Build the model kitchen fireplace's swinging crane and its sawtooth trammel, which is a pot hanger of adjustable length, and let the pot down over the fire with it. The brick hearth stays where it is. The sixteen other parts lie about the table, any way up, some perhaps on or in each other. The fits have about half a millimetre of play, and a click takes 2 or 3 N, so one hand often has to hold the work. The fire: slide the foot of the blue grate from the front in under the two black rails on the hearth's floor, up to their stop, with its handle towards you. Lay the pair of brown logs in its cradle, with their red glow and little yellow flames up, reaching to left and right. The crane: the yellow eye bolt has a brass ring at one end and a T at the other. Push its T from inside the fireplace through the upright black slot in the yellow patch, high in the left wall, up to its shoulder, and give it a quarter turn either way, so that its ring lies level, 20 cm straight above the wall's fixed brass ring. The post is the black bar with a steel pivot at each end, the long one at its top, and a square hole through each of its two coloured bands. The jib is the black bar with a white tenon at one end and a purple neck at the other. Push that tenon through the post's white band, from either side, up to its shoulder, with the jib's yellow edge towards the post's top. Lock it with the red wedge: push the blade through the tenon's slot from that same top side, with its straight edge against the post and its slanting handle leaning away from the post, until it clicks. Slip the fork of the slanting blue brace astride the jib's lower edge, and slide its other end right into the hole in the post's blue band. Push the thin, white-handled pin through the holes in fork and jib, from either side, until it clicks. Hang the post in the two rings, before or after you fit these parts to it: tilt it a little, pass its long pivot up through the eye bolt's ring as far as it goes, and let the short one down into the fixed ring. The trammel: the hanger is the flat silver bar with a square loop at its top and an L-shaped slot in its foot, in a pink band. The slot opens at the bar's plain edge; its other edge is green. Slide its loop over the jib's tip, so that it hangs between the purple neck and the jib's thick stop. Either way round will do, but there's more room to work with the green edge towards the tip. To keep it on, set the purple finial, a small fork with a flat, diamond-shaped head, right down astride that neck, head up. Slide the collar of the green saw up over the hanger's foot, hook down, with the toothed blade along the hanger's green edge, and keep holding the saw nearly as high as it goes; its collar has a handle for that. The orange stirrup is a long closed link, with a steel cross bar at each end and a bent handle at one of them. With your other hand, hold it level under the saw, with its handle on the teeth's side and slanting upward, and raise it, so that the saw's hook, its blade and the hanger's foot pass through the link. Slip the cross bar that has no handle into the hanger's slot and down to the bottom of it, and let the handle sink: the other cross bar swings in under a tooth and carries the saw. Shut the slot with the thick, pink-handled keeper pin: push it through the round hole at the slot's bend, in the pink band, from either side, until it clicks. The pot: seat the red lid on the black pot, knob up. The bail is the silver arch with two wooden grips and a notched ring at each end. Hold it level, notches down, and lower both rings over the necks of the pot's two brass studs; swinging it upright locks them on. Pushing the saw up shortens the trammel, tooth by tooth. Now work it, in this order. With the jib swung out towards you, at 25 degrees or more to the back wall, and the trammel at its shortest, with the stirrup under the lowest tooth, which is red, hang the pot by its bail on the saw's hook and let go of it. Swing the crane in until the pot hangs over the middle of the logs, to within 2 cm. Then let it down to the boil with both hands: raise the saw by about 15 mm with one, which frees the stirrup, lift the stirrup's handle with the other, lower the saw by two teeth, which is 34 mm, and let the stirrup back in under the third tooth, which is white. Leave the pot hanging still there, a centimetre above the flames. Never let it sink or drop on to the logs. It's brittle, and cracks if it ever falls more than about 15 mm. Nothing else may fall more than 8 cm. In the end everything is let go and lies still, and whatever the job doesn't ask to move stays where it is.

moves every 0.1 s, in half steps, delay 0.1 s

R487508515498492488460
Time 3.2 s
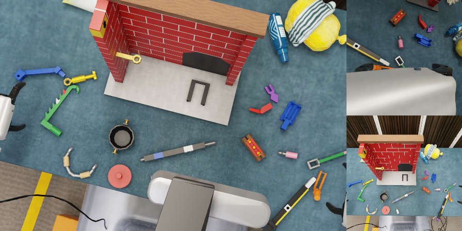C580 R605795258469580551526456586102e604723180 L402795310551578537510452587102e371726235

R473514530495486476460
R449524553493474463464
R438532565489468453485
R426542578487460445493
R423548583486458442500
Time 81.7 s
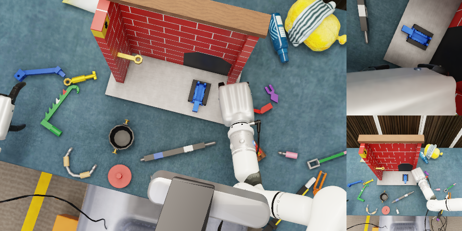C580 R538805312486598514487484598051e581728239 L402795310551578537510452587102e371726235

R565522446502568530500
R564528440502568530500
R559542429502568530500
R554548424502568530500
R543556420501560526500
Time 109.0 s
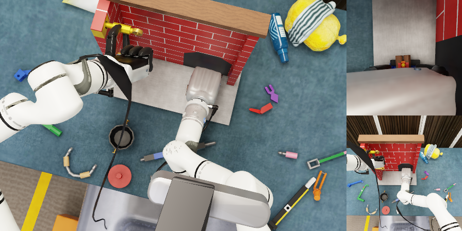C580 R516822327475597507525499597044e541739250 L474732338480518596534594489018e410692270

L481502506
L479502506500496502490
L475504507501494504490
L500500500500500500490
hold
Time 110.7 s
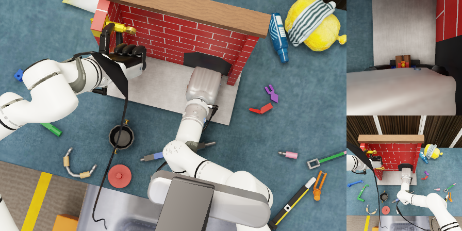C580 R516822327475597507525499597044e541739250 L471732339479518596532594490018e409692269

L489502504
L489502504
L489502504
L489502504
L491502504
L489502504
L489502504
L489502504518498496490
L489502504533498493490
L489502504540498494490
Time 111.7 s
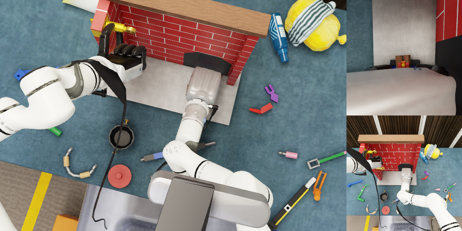C580 R516822327475597507525499597044e541739250 L471732338480511597535594497018e405693268

L491502504540498498490
L491502504541500500490
L488500502541502500490
L488500502540502496490
L491500504539502492490
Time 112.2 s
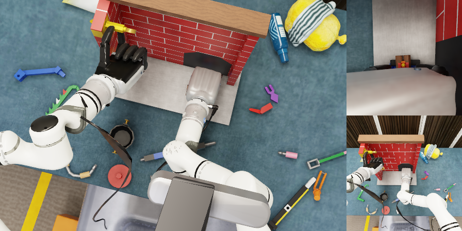C580 R516822327475597507525499597044e541739250 L471732338480479596540587528018e396700265

L493502507539500492490
L495502507539496492490
L493502497540492494490
L489502488540494494490
L490502490538498495490
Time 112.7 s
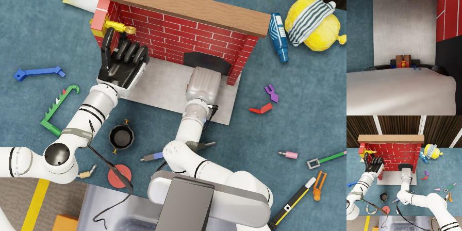C580 R516822327475597507525499597044e541739250 L471732339477449583545570556018e394723266

L496500501537500493490
L502496512539500490490
L500498510539496490490
L496502499539494492490
L492506489540498494490
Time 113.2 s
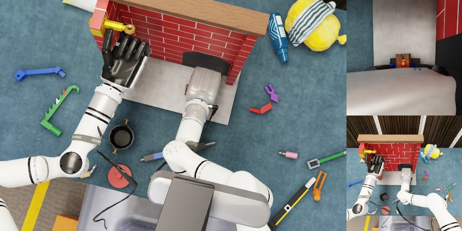C580 R516822327475597507525499597044e541739250 L470732339471427561548544576018e397747258

L492504491540500496490
L496498499540500498488
L497492505540496496490
L497492505540494494491
L496492503525494495491
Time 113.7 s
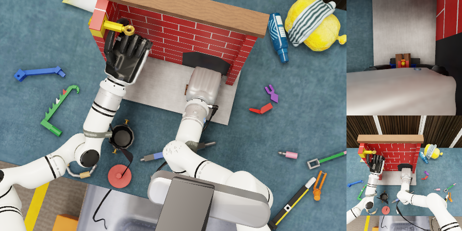C580 R516822327475597507525499597044e541739250 L470733338465413535551514585013e404759253

L496492501510496500491
L496492501
L496492501
L496492501
L496492501
L496492501
L496492501
L496492501515500495491
L496492501529500492491
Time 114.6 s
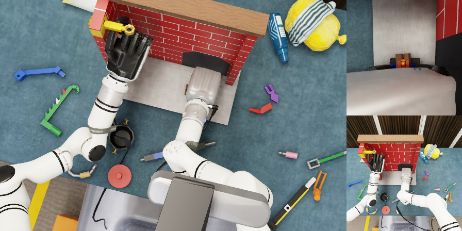C580 R516822327475597507525499597044e541739250 L470733339464411527550506586013e411760256

L496492501535496493491
L496494499535494493491
L496494499524494495491
L496492499510494498491
L496492499
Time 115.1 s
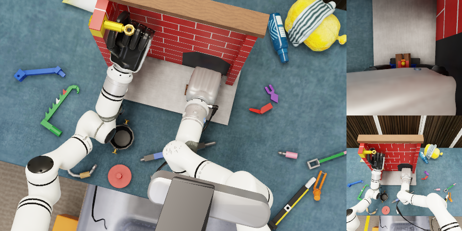C580 R516822327475597507525499597044e541739250 L470733339459409507549484586013e428760261

L496492499
L496492499
L496492499
L496492499
L496494499
L496494499
L496494499
L496494499
L496500499500500500514
L498508500498500500508
L498508500498500500512
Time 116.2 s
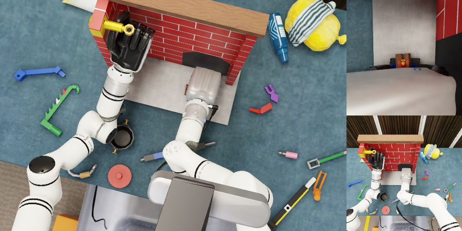C580 R516822327475597507525499597044e541739250 L470733339458409507549484586014e429761261

L500508502498500500508
L500508502498500500511
L500508502498500500508
R509500482499490506495 L504514501498500500506
R517500464500482510495 L508520500
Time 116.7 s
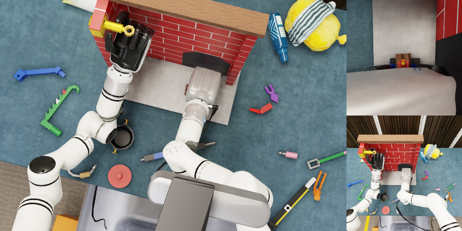C580 R516822327474596507523499597045e544738250 L470733339458410506548484586023e429761261

R534500434499474515500 L508516500
R536498415499466516500 L506510501
R542500394498464519500 L502506502
R542500384498462519500 L502508502
R535506389497466517500 L502508502
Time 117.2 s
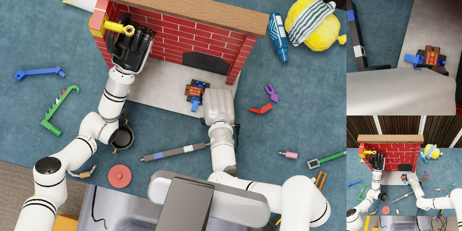C580 R522821309459591499497499600044e570734244 L470735338458410506548484586023e432761260

R529512398496472513500 L502506502e502492508
R513524422498480509500 L502506502e502492508
R504532440499486506500 L506504501
R493532467499492504500 L506504501
R490530482e491522498 L502506502
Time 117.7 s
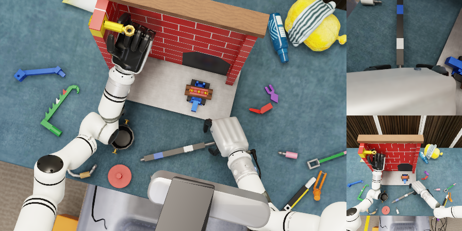C580 R526825289451587490477499597044e587736231 L470735338458410506548484586023e432760261

R493516495 L502506502
R496506499 L502506502
L502506502
L502506502
L503506504
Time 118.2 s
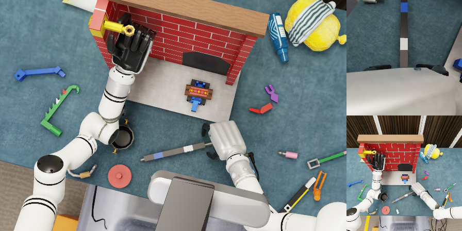C580 R525828288451586489477499597044e586738231 L470735338458410506548483586023e432760261

L503506504
L502506502
L502506502
L502506502
L501508504
L501508504
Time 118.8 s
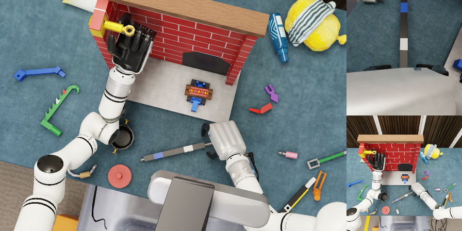C580 R524828288451586489477499597044e586738231 L470735338458410506548483586023e432760261

L502506502
L504506501
L502506502
L500506502
L502506502
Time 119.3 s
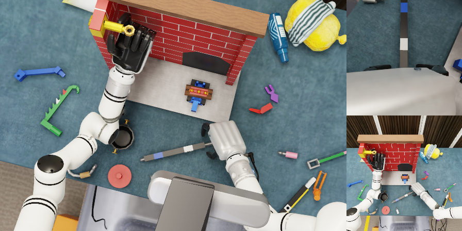C580 R524828288451586489477499597044e586738231 L470735338458410506548483586023e432760261

L503508504
L503508504
L502506502
L502506502
L502506502
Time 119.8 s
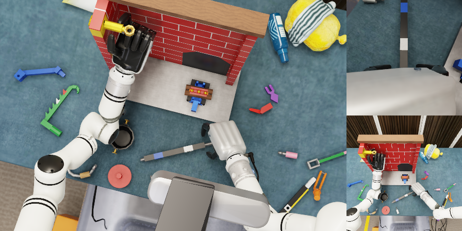C580 R524828288451586489477499597044e586738231 L471735338458410506548483586023e432760261

L502506502
L502506502
L501508504
L501508504
L502506502
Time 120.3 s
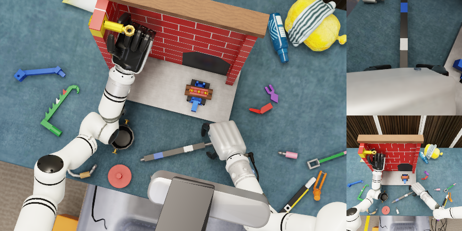C580 R524828288451586489477499597044e586738231 L470735338458410506548483586023e432760261

L504506501
L502506502
L500506502
L502506502
L503508504
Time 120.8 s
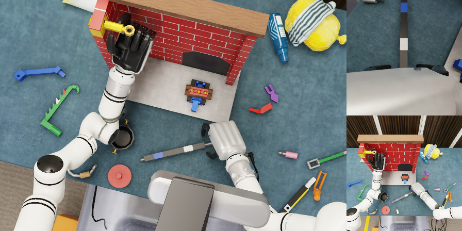C580 R524828288451586489477499597044e586738231 L470735338458410506548483586024e432760261

L503508504
L502506502
L502506502
L502506502
L502508502
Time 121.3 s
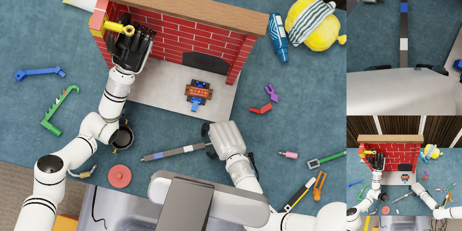C580 R524828288451586489477499597044e586738231 L470735338458410506548483586024e432760261

L502508502
R493512497 L502506502
R487522496 L502506502
R485526495 L503506504
R489524496 L503508504
R491520496 L503508504
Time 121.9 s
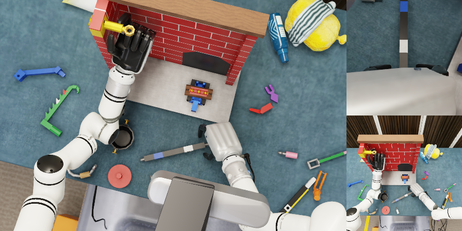C580 R522831287451586489476499597044e584742231 L470735338458410506548483586024e432760261

R495512497 L502508502
R496510499 L502506502
R496512499 L502506502
R493514497 L502506502
R498508498 L502506502
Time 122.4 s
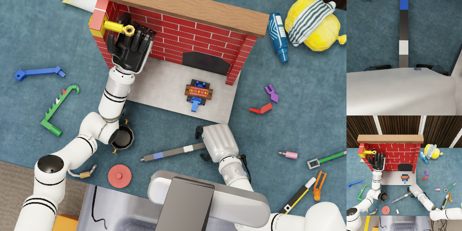C580 R520835287451586489476499597044e582745231 L470735338458410506548483586024e432760261

R500504498500500500491 L502506502
R500502498500500500491 L500506502
R498504498500500500488 L500506502
R498504500500500500492 L503506504
R500504500500500500488 L503508504
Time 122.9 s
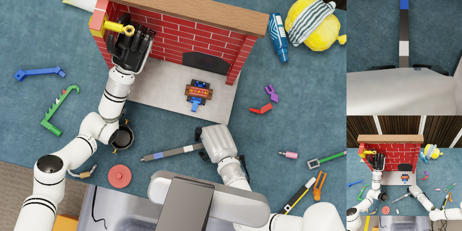C580 R520836287451586489476499597029e582746230 L470735338458410506548483586024e432760261

R500504498500500500492 L503508504
R500502498500500500481 L504508501
R500502498500500500485 L504506501
R500500500500500500488 L504506501
R500500500500500500488 L502506502
